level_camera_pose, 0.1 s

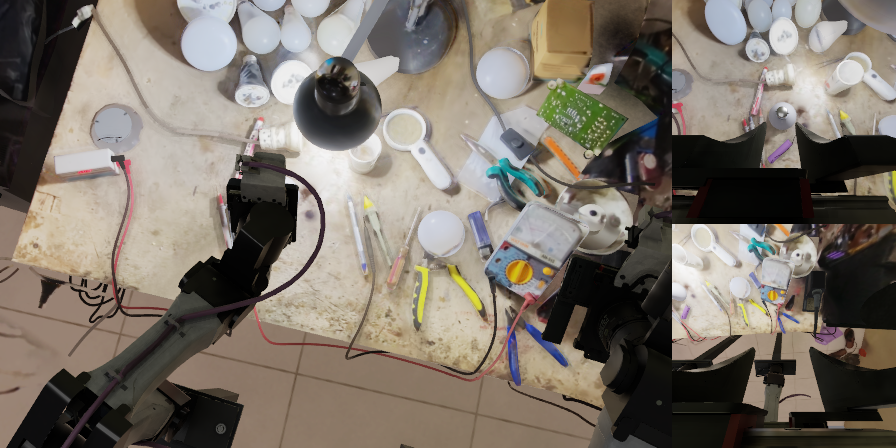R 302 839 64, 14 88 45, 96 0 -28, 87. L -97 1053 265, 9 54 84, 99 0 -11, 46. Camera 1154, 0 98 21, 100 0 0
R576710266514588545596500472087 L476763316509554584599500489046

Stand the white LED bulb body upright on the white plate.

L476767320509554583599501489045
